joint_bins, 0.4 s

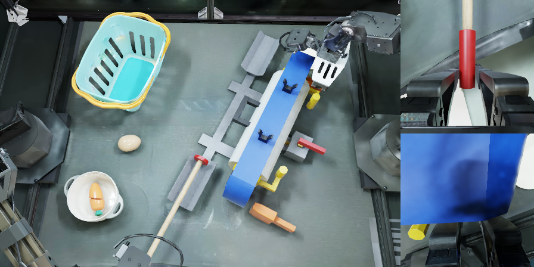R joints -40 -11 43 -2 57 -13, 171 -281 78, 1 -1 -100, 89 -45 1, 16. L joints -53 32 -7 18 78 -124, -317 158 63, 32 -14 -94, -44 -90 -1, 20. Camera -280 9 855, 36 2 -93, 2 -100 -1

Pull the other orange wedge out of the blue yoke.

128 127 128 129 128 128 0 128 128 128 128 128 128 0
